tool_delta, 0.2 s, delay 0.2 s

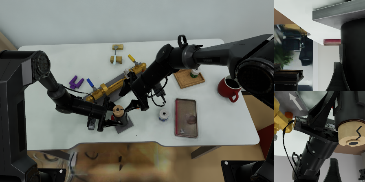R -58 539 256, -63 74 -22, 33 1 -94, 57. L -93 667 243, 88 46 -10, 11 1 99, 50. Camera 728, -3 87 48, 100 3 0

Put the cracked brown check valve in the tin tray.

R501500515500499500501 L500500500500500500460
